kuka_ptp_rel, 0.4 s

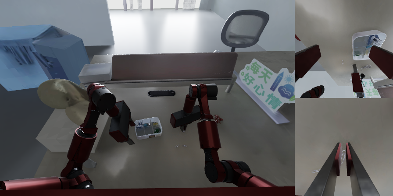R joints 137 -105 -82 -66 -19 113 -21, 538 -207 24, 0 -2 -100, 34 -94 2, 8. L joints -110 -116 128 -108 -10 125 -141, 448 72 127, 0 -34 -94, 100 0 0, 92. Torso joints 554. Base. Head 0 45. Camera 92 -5 717, 71 0 -71, -1 -100 -1

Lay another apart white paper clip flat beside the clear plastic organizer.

R: PTP_REL {A1 -7.24, A2 -5.34, A3 -13.06, A4 -8.78, A5 5.42, A6 4.88, A7 10.79}
R: GRIP(3.3)
L: GRIP(91.0)
